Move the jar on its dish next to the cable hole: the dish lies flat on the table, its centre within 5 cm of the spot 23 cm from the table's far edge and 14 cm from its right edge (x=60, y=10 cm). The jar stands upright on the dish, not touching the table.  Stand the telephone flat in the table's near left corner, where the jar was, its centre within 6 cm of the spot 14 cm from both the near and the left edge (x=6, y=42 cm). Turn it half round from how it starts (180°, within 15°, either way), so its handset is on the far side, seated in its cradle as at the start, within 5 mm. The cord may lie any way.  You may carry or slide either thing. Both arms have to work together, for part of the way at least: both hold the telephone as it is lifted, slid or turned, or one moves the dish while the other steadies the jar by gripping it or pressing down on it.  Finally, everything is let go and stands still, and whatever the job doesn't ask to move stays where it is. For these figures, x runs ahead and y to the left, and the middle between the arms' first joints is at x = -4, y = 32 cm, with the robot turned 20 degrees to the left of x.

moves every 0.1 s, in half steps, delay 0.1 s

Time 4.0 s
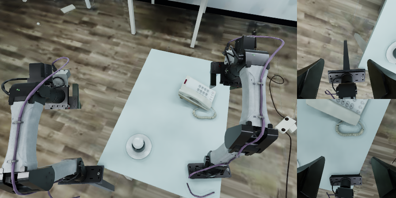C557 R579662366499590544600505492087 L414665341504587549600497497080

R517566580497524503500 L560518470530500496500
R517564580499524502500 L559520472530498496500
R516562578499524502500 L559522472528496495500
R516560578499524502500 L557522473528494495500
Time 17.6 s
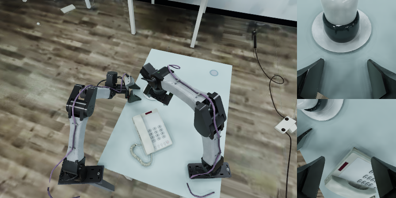C557 R508699373512592538587508451087 L484726400596525511512499401080

R475512581514466482500 L501512496
R483510569513474486500 L499512496
R484510560512476489500 L499512496
R486508557512480491500 L501512496
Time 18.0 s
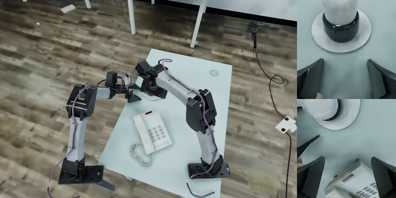C557 R505700381513589543594503465087 L484726400596524511512499401080

R484508558513482493500 L501512496
R487510553511486493500 L499512496
R487508547509488494500 L499512496
R489508544509488494500 L501512496
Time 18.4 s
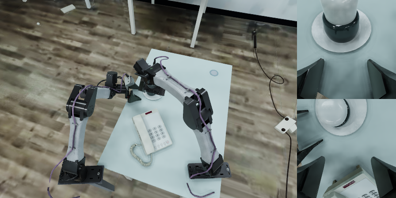C557 R503701386512588546596501473087 L484726400596524511512499401080

R492506539509492496500 L501512496
R494508539509492496500 L499512496
R492508539509492496500 L499512496
R490508542510492497500 L499512496
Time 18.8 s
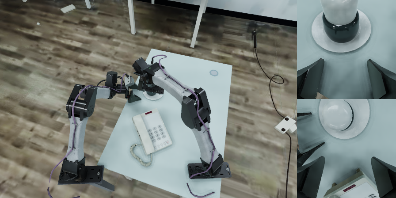C557 R502702388512587548597500477087 L484726400596524511512499401080

R491508537508494498500 L499512496
R494506533508496498500 L499512496
R495504528506498498500 L499510496
R496504526506498498500 L499510496
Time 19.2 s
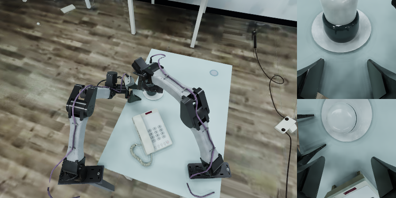C557 R501702390511586549598499479087 L484726400596524511512499401080

R498506525506498498500 L499510498
R500508523 L501510496
R498508523 L499510498
R498508523 L499510498
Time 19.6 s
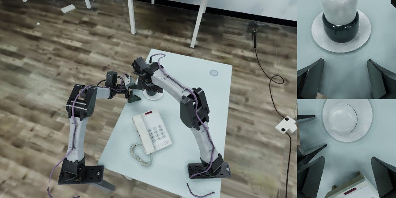C557 R501702390511586549598499480087 L484726400596524511511499401080

R498508523 L499510496
R500508523 L499510496
R500508523 L499510496
R497506519 L499510496
R497504519 L499510498
R496504517 L499510498
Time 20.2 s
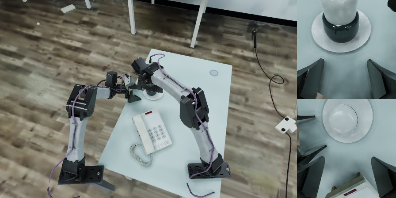C557 R500702390511586550598499480087 L484726400596524511511499401080

R496504517 L499510498
R498502517 L499510498
R498502517 L499510498
R498502517 L499510498
R498502517 L499510498
R496502517 L499510498
R498502515 L499510498
R499502513 L499510498
R502500508 L499510498
R502500508 L499510496
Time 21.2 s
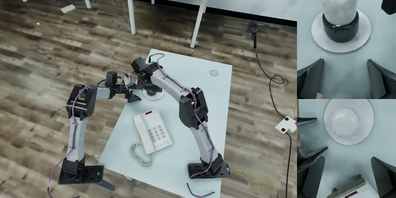C557 R500703392511585551598499481087 L484726400596524511511499401080

R502500508 L499510498
R502500508 L499510498
R502500508 L499510498
R502500508 L499510498
R502500508 L499510498
R502502506 L499510498
R502502506 L499510498
R503502503 L499510498
L499510496
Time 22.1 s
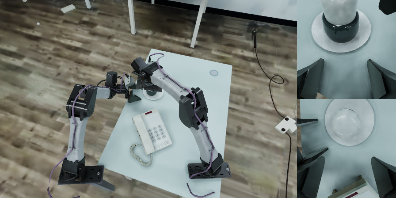C557 R500703392511585551598499481087 L484726400596524511511499401080

L499510498
L499510498
L499510498
R502506508 L499510498
R501510512500502500500 L499510496
R500522525 L499510498
R500532533500504500500 L499510498
R501544543 L499510498
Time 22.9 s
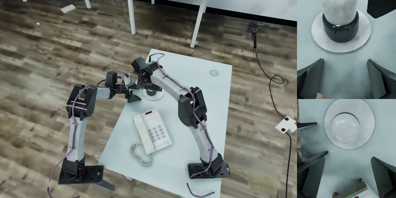C557 R500705395512585551598499480087 L484726400596524511511499401080

R504554547 L499510496
R504560547 L499510498
R503562545 L499510498
R500552539 L499512498
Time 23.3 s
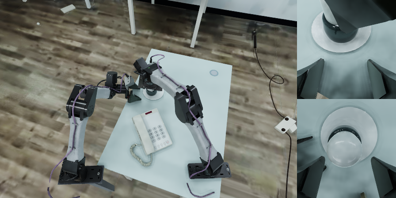C557 R502715402514585550597497478087 L484726400596524511511499401080

R496544534 L500512500499500502500
R491526523 L502516508499506502500
R490514517502498506500 L504522515499510502500
R487506507502498506476 L508526523497512505500
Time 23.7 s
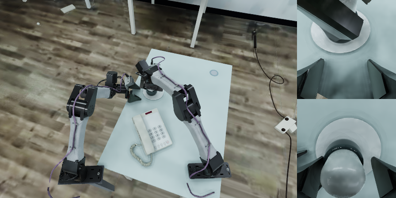C557 R503722407515585551597497477087 L485726401597522508508499400080

R488502503500498506476 L509532527498512507500
R492502500499498504485 L512534524498510509500
R493502498499498504492 L515536519499506511500
R498500499497498505492 L523534509497500511500
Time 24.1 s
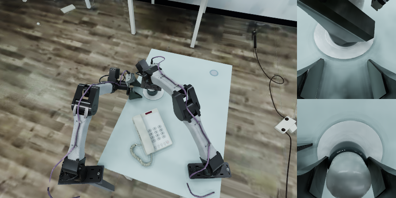C557 R503722408514584552597498477072 L487726405598519498498499400080

R501498498497498505492 L528534505497496513500
R512496499 L536532503497492513500
R524494498 L548530500497492513500
R536494497499496502490 L559530495497490513500
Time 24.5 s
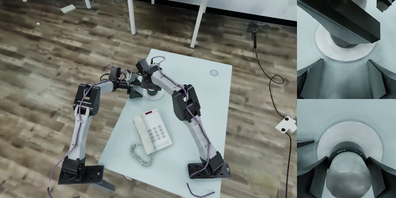C557 R503722408514584552597498478072 L488726406598519496496499400080

R543494491497496503490 L566530493499490513500
R549494489495494503490 L568530491497490511500
R548494487495494503490 L567530487497490511500
R545494484495492503490 L566530485496490509500
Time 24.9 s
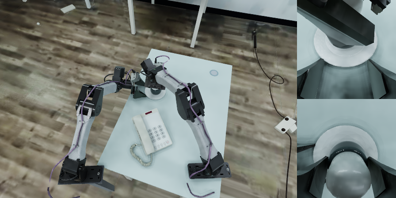C557 R510722410514584553597498478072 L495726406598521498498499400080

R543494483495492503490 L568530482496490509500
R541494483495492503490 L570532482496492507500
R541494483495492503490 L571530480496492507500
R541494483495492503490 L573532479496492507500
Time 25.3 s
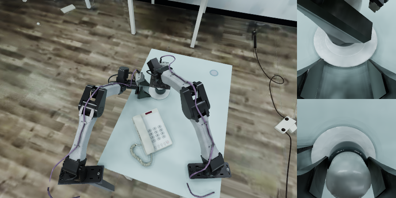C557 R517722410513584553598498479072 L501726406598522501501500400080

R541494481493492504490 L573532479496494507500
R542494479493490504490 L575532479496494507500
R542494479495490503490 L575530479496494507500
R542494479495490503490 L575530479495494505500
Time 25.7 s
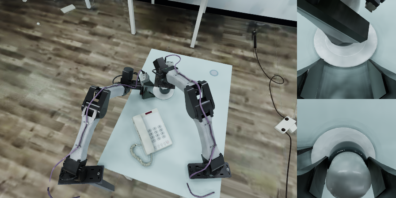C557 R524722411512584553598498480072 L508726406597522503503501400080

R542494479495490503490 L575532479495494505500
R540494479495490503490 L573532479493494506500
R540494477495490505490 L573532479493494506500
R540494477495490505490 L575532477494494508500
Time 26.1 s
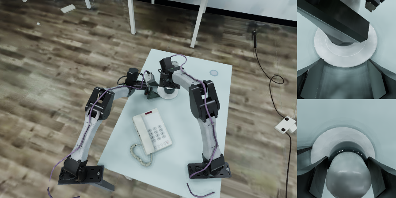C557 R531722411512584553598498482072 L515726405597522505505501400080

R540494477495490505490 L574532475494494508500
R538494478495490505490 L572534475494492508500
R535494476495490505490 L572534475492494508500
R533494477495488505490 L570534474491494506500
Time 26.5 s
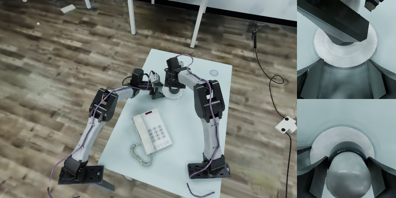C557 R539722411511584553599498483072 L522726405597522508507502400080

R533494477495488505490 L570534474491494506500
R531494475495488505490 L569536472490494509500
R533494475495488505490 L571536471490494509500
R533494475495488505490 L571536469490494509500
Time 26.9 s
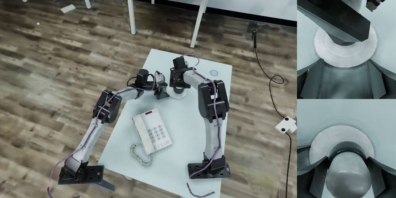C557 R546722411510584554599498485072 L530726406597521510510503400080

R530494474495488505490 L568536468490494509500
R526494475495488505490 L564536467490496509500
R525494475495488505490 L560536468488496509500
R514494476496488507490 L549532467488496509500
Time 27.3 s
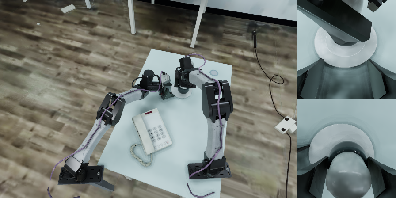C557 R553722411509584553599497487072 L537726406597521513512504401080

R508494475496490507490 L541528467488498509500
R498494476496492507516 L516514467486496508507
R493494475496492507516 L496500468484496508507
R491490473496494507512 L473482466479492507505
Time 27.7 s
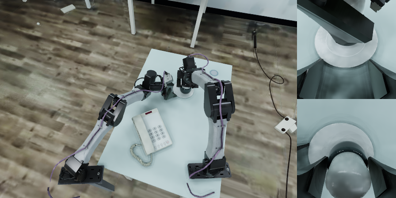C557 R556722411509584553599497489080 L539726406596522515515503401084

R487482474498494507500 L454464464477492508500
R485476473498494509500 L444448475481490505500
R483466467498494509500 L441430480480486503500
R484452461500494508500 L432414491479482499500
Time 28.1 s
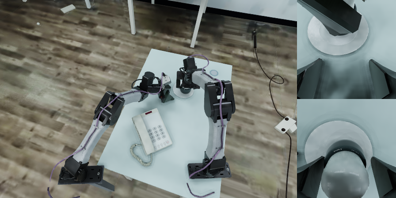C557 R557723410509585552599496489086 L533726400595528516517496402087

R483440457500494508500 L425398497481478497500
R481446459500494508500 L445396502486482495500
R479438450500498506500 L436374500488478493500
R479432435499502504500 L422346495487474491500
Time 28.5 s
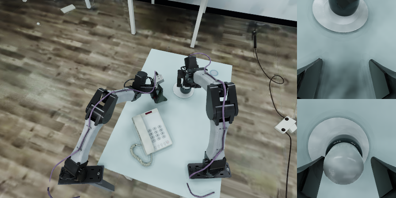C557 R557717408509584554599497489086 L521725397592535520526485405087

R482442439 L441350497493480487500
R482454453 L472354513504486484500
R481462457501506502500 L477360514508488483500
R481466449502512499500 L460370498503486487500
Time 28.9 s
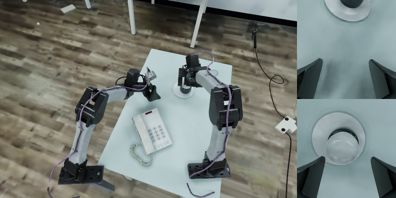C557 R557710404509583555599497487086 L510719396589540524536476410087

R482454445506518498500 L440358493501482487500
R484454455506514500500 L456352507510484483500
R490462468504510501500 L484360517516488481500
R494480470501506502500 L505380513518494483500
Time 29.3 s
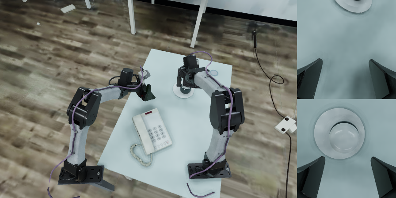C557 R556706401514581557598496482086 L501714394586543528542470415087

R487482466504512499500 L482392503511492487500
R478476462509520496500 L455388495507486486500
R471468460513526495500 L433378490505482486500
R475464467514520496500 L447372503511484485500
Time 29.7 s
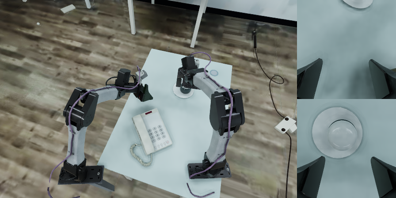C557 R555706399520579557597493476086 L496715391584545529546466418087

R478466471515524496500 L448376505511484485500
R478474471515528496500 L446390498509484485500
R467478469517530494500 L430400485503482489500
R472482470514524496500 L445398494507484488500
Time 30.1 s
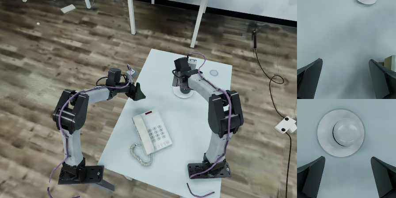C557 R551703398529574561594492466086 L485711390581547534554462425087

R474486472513526495500 L446394498509486487500
R476490473514530492500 L445398494507486488500
R469494475516534490500 L430404485503484489500
R472498478511526493500 L450406490507488488500
